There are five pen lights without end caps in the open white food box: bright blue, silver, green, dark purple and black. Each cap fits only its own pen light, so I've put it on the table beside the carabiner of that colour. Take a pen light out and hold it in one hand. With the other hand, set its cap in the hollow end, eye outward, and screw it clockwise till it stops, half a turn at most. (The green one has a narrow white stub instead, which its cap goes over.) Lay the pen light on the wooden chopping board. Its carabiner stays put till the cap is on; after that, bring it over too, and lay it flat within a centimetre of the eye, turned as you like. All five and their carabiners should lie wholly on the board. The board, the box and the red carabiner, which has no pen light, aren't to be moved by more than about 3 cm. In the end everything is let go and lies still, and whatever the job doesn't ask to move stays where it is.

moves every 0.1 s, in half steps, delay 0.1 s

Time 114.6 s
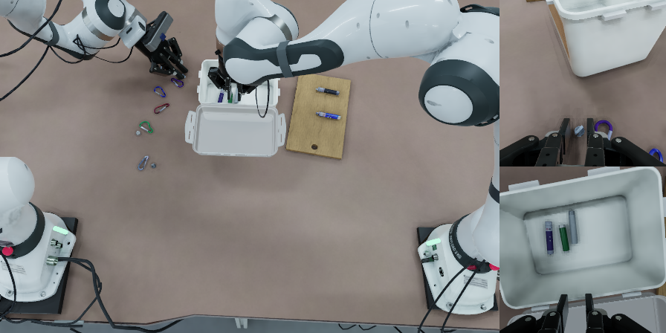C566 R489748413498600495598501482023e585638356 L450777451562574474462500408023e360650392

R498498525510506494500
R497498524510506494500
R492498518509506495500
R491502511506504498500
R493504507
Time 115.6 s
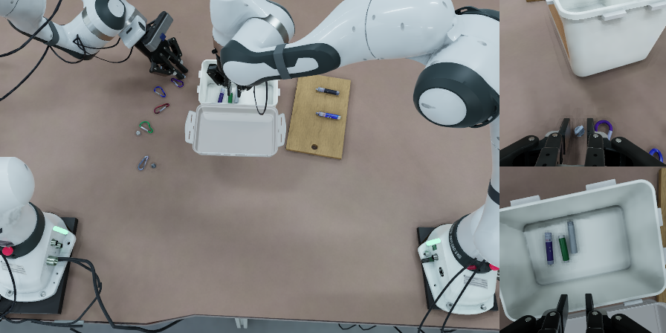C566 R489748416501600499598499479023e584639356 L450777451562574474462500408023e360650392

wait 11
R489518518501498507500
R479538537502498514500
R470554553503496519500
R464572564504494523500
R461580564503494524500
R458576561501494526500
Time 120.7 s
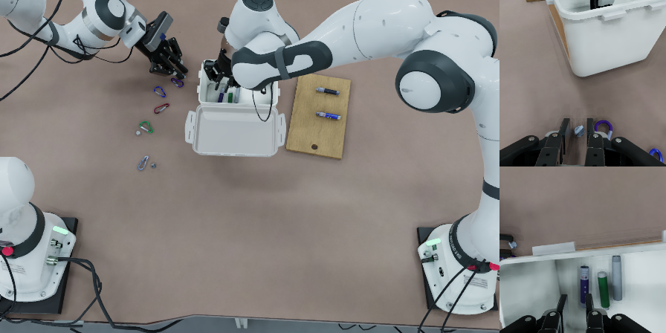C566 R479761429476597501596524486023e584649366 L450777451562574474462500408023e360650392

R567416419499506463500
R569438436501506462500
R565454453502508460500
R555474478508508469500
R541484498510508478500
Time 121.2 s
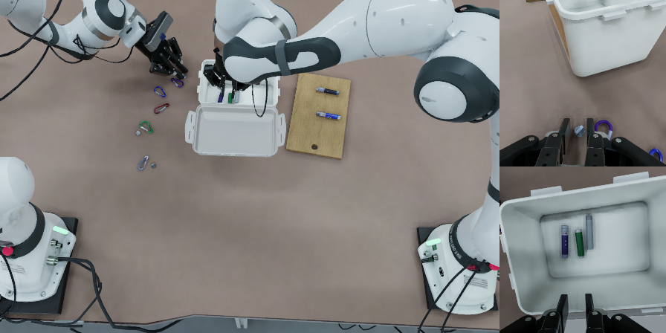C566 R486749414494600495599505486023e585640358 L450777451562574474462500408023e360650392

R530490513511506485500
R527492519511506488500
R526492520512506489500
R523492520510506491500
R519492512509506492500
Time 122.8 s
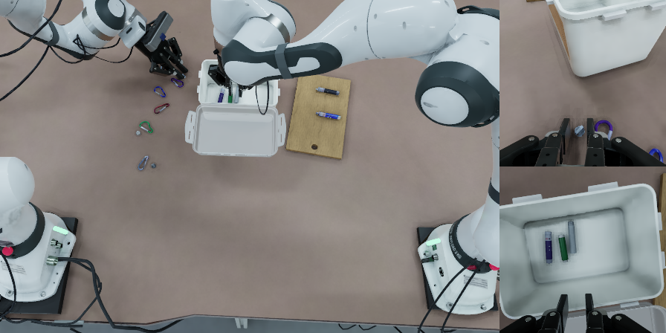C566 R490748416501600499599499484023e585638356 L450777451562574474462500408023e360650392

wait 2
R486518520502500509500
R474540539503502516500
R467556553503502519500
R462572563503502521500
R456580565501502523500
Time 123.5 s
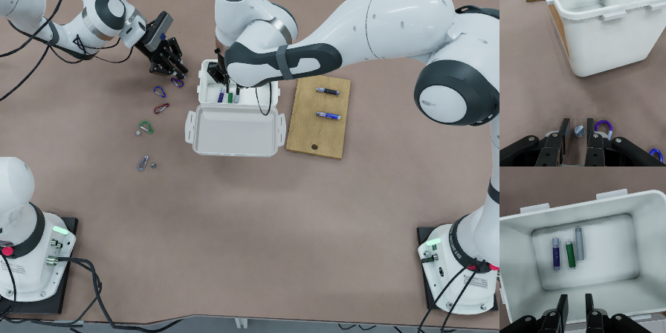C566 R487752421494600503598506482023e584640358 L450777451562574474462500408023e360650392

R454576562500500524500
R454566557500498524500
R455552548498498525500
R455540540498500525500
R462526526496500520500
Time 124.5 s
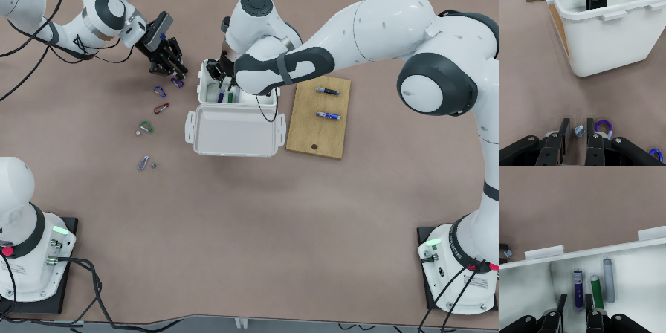C566 R481765433476597508595525481023e583649366 L450777451562574474462500408023e360650392

R483528505494498511500
R483528502494498508500
R483526499494498508500
R483520499494498508500
R483516499494498508500
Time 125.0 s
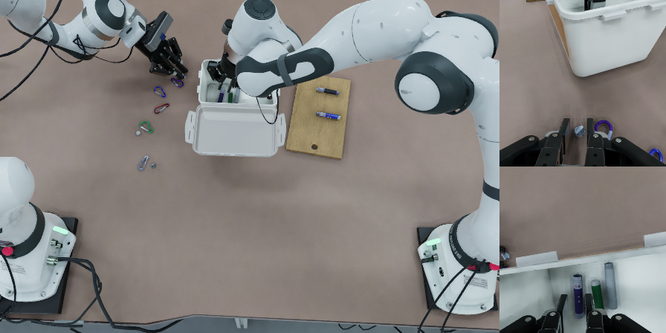C566 R481768433474596508595527481023e583651367 L450777451562574474462500408023e360650392

R484512500494498508500
R484512500494498505500
R484512500494498505500
R486510502494500505500
R486508505497500505500
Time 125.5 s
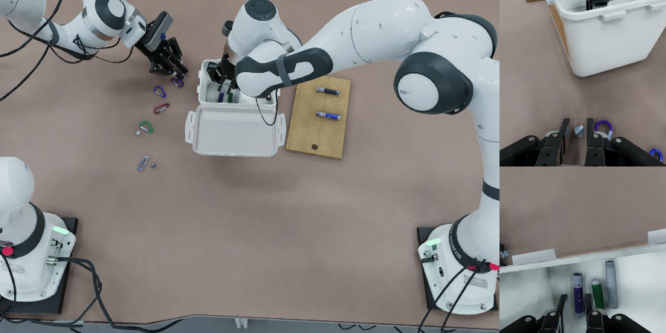C566 R480769432473596506594528481023e583652368 L450777451562574474462500408023e360650392

R488504508
R493502507
R497500503
hold
R500496497
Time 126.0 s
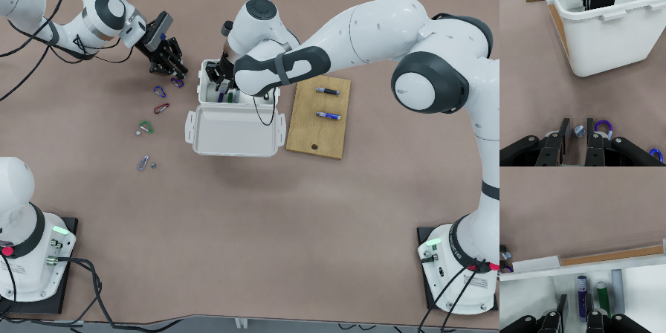C566 R478770434471596506594530481023e583653369 L450777451562574474462500408023e360650392

R502496496
R503498497
R504498499
R504498499
R504498499
R504498499
R504498499
R504498499
R504498499
R504498499
R504498499
R504498499
R504498499
R515462481499500493500
R525426465498500489500
R541404437496500480500
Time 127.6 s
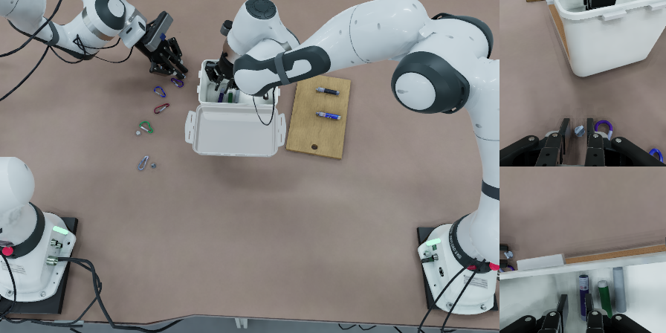C566 R479768433472596505594528481023e583651367 L450777451562574474462500408023e360650392

R553392415495502473500
R553408413495504467500
R551428422495504464500
R547450442498504464500
R541466459498506464500
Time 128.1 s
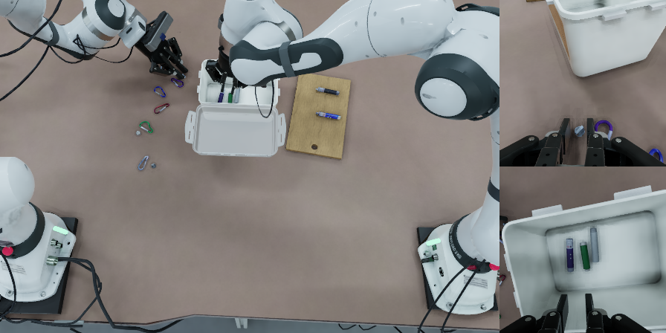C566 R485750418489599498598511483023e586639359 L450777451562574474462500408023e360650392

R529486485503506473500
R515496505505506482500
R506504519509504489500
R506506522509504492500
R504506523509504492500
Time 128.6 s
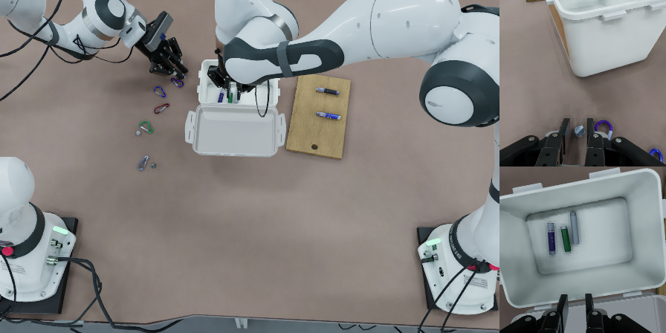C566 R489747413497600496598502482023e585637355 L450777451562574474462500408023e360650392

R503506521509504492500
R499506517507504493500
R494506511504502496500
R493506507
R494506505
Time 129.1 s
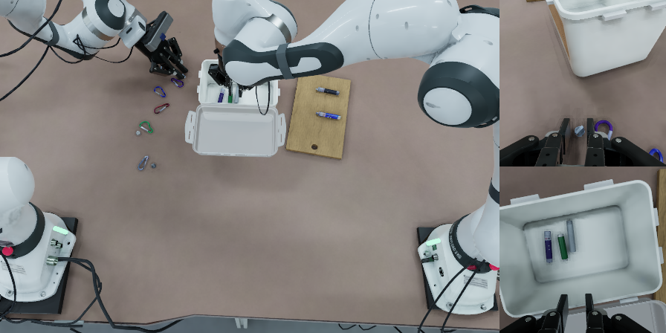C566 R489747415500600500598500480023e585638355 L450777451562574474462500408023e360650392

R497504505
hold
hold
hold
R502498496
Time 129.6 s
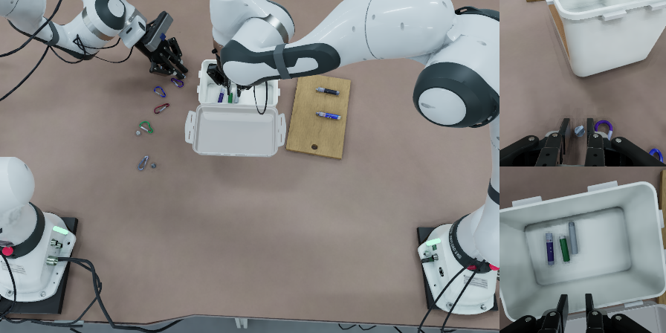C566 R489748416501600500598499480023e584639356 L450777451562574474462500408023e360650392

R502498496
R502498496
R502498496
R502498496
R502498496
R503498497
R503498497
R503498497
R503498497
R503498497
R491518516501498507500
R478538536502498514500
R470554551503498519500
R464572564503496524500
R460580570501496526500
R459576566501496526500
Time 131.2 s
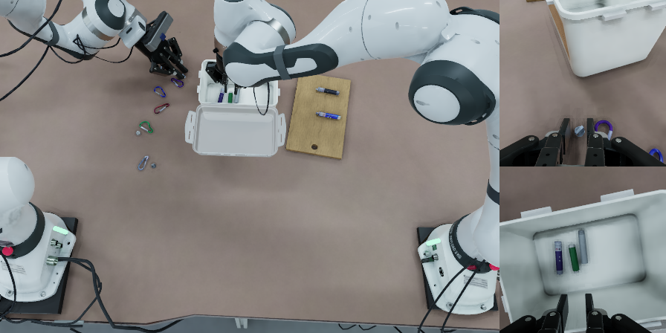C566 R486755423493600503598508481023e583642359 L450777451562574474462500408023e360650392

R455564558501496528500
R455550548501496528500
R457538538500496530500
R466524528499498523500
R470522521497498521500
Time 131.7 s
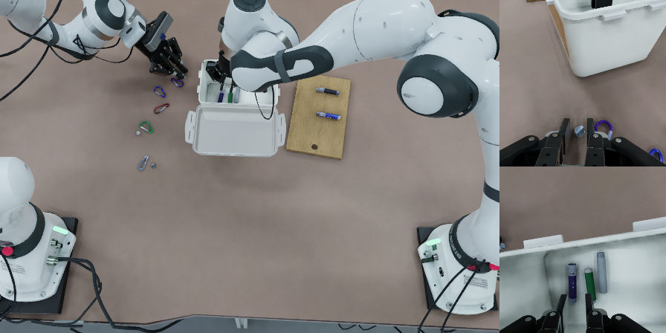C566 R482764431481598506597520484023e583649365 L450777451562574474462500408023e360650392

R475520517496498520500
R475522514496498520500
R479520513496500517500
R485524510496500514500
R487524506496500511500
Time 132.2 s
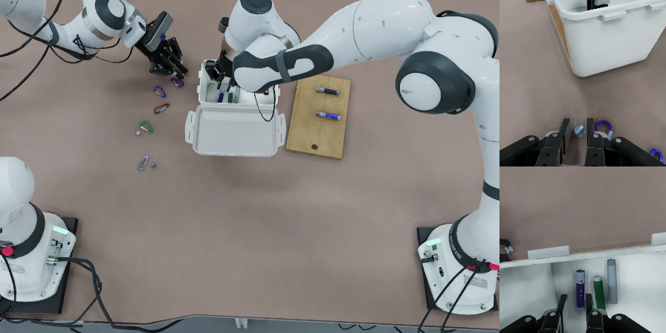C566 R480766433476597506596525485023e583651367 L450777451562574474462500408023e360650392

R488526505496500511500
R488524505495500510500
R488518505497500508500
R488514505497500508500
R487510506497500508500
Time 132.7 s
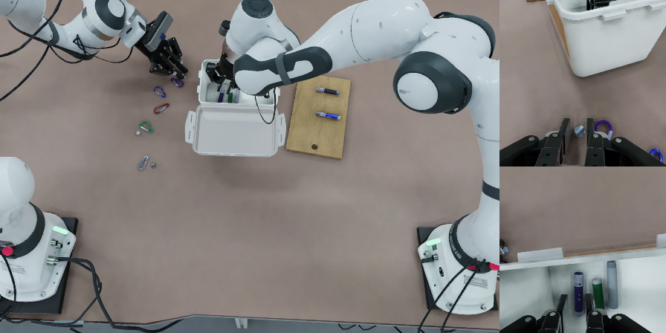C566 R480769432475597506596525485023e583652368 L450777451562574474462500408023e360650392

R487508506498500510500
R488508508498500510500
R490508506497502508500
R494508505
R496504504
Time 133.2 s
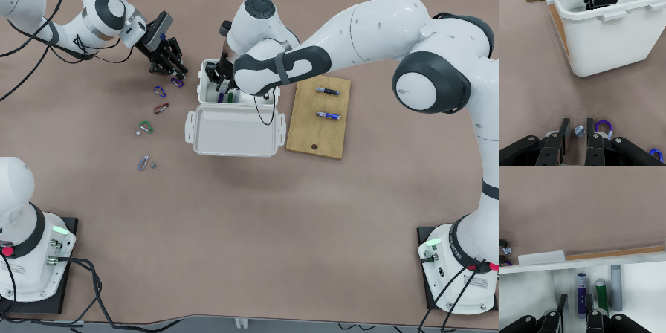C566 R479770433472596505595528485023e583653369 L450777451562574474462500408023e360650392

R497500503
R496496501
R496496501
hold
hold
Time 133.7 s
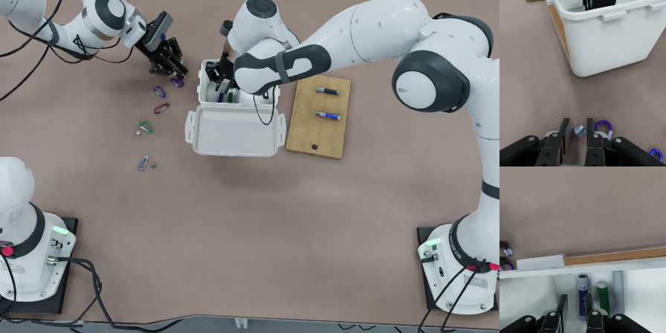C566 R478770433471595505594530484023e583653369 L450777451562574474462500408023e360650392

hold
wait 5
R512462481499500493500
R523426463499500487500
R541402437497500479500
R555386417496500471500
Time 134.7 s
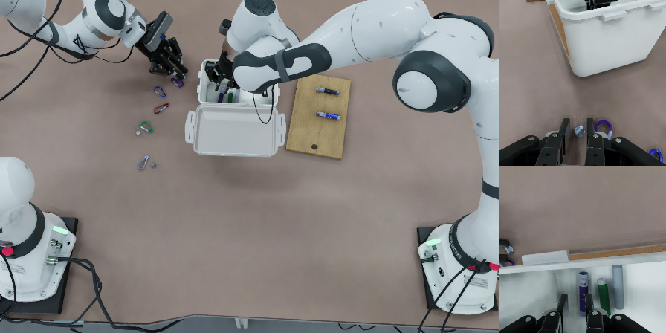C566 R478765431474596503595527485023e584651367 L450777451562574474462500408023e360650392

R565396413498502467500
R570416422499504463500
R570440438501506462500
R568456453502506460500
R555474478506506471500
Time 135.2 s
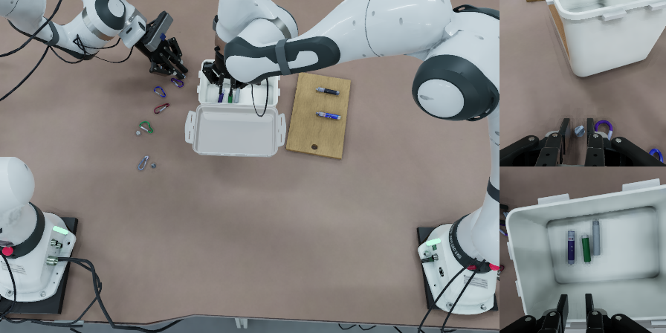C566 R485750416491600495599508487023e585641359 L450777451562574474462500408023e360650392

R540486500508508479500
R530492513512508487500
R527496519512506489500
R524494518512506489500
R525494516510506491500
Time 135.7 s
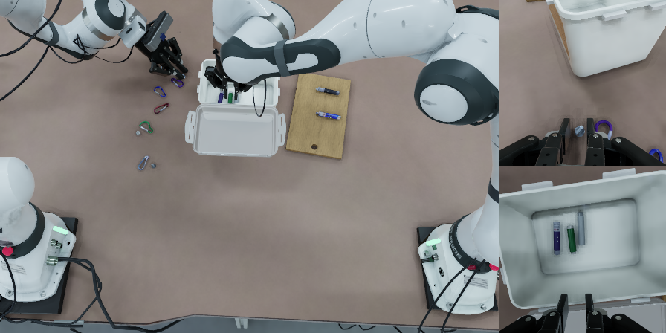C566 R487749414497600496599502486023e585639357 L450777451562574474462500408023e360650392

R519494510509506492500
R512492505506504495500
R508492501
R507494499
R506498498
